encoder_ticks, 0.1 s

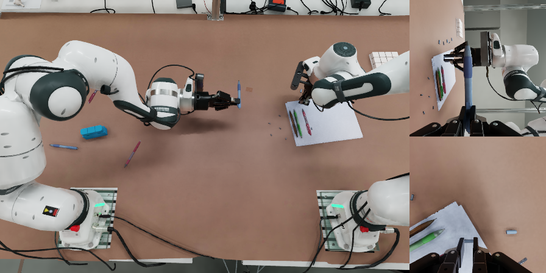R joints -7 18 21 -138 -15 155 -41, 473 -390 38, -1 1 -100, 92 -38 -1, 16. L joints -13 42 -29 -115 -116 121 77, 404 -75 156, -2 -100 -3, -1 -3 100, 10. Camera -38 56 1038, 32 0 -95, 0 -100 0
1966,2258,2288,478,1878,3810,1579,16,1901,2528,1719,740,729,3427,2921,10

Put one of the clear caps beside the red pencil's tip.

1908,2190,2331,393,1886,3834,1397,0,1859,2597,1720,825,718,3441,2921,0
